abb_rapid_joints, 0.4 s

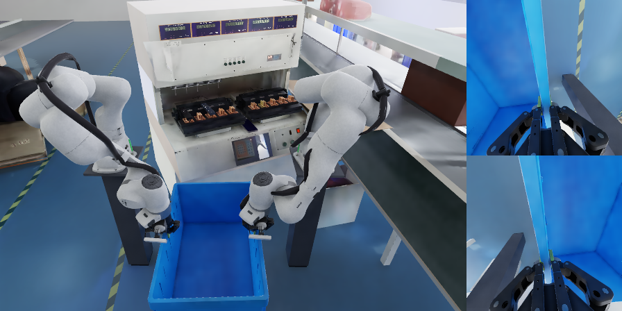R joints 8 -62 147 -124 73 152 -85, -318 -195 -167, 18 1 -98, -4 100 0, 16. L joints -10 -64 -145 -121 -71 149 80, -334 193 -170, 18 1 -98, -5 100 0, 15. Camera -1183 -102 800, 83 1 -55, 1 -100 0
T_ROB_R: MoveAbsJ [8.4,-61.9,147.4,-124.3,72.6,152.3,-85.2], vmax, fine, tool0;
T_ROB_R: g_MoveTo 15.6;
T_ROB_L: MoveAbsJ [-9.5,-63.8,-145.4,-121.4,-71.1,148.9,80.1], vmax, fine, tool0;
T_ROB_L: g_MoveTo 15.5;

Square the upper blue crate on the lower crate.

T_ROB_R: MoveAbsJ [9.6,-63.9,146.6,-123.3,75.3,151.3,-86.4], vmax, fine, tool0;
T_ROB_R: g_MoveTo 0.0;
T_ROB_L: MoveAbsJ [-9.5,-64.9,-145.6,-120.6,-72.3,149.0,80.6], vmax, fine, tool0;
T_ROB_L: g_MoveTo 0.0;
